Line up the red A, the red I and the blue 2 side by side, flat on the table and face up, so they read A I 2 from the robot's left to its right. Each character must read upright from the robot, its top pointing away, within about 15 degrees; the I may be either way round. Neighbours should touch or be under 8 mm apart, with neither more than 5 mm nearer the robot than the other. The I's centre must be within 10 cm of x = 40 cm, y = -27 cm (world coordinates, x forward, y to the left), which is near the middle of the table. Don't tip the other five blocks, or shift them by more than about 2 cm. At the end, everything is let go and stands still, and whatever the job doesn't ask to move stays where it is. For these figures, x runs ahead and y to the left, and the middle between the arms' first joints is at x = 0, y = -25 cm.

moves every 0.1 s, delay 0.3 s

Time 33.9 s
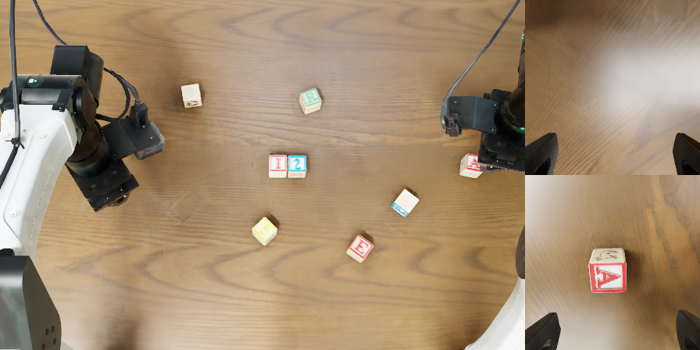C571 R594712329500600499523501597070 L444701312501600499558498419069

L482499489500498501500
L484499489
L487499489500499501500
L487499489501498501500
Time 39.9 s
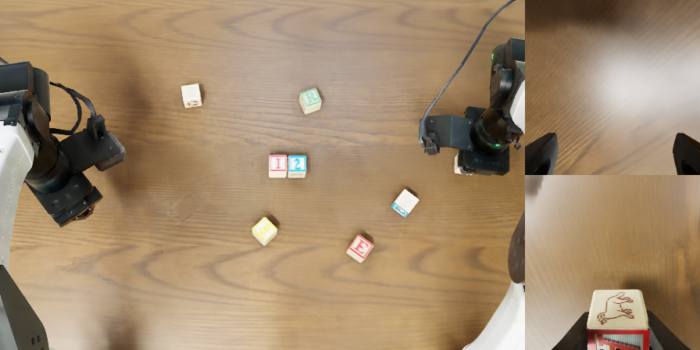C571 R585719326500600499515501599030 L433702307500600498564499423069

R462471510507502499490
R461472510506502499490
R461473510506502499490
R461475510507502499490
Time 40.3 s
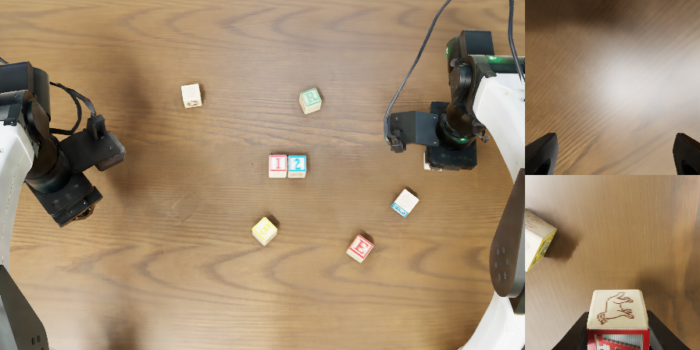C571 R571716326500600497510503599030 L433702307500600498564499423069

R461478509506502499490
R460481508505501499490
R460483509505501500490
R460489508504502500490
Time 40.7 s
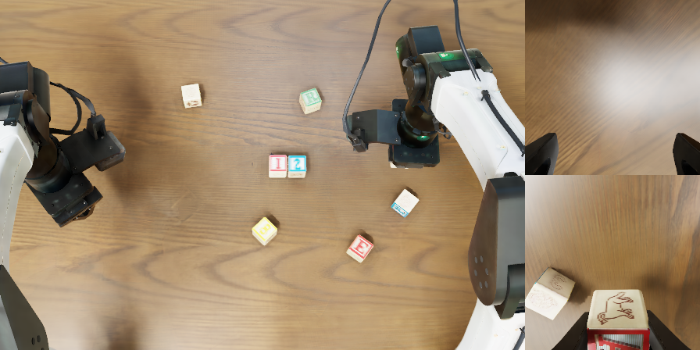C571 R556714326501600498507502600030 L433702307500600498564499423069

R460494507502502500490
R460496506501502499490
R459495506501502500490
R459495506502501500490
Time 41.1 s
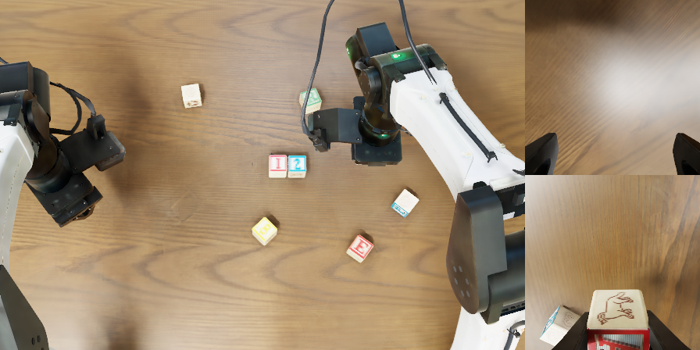C571 R542712327501600500503500600030 L433702307500600498564499423069

R462495507
R472495507502502500490
R477495507502503501490
R480495507502503501490
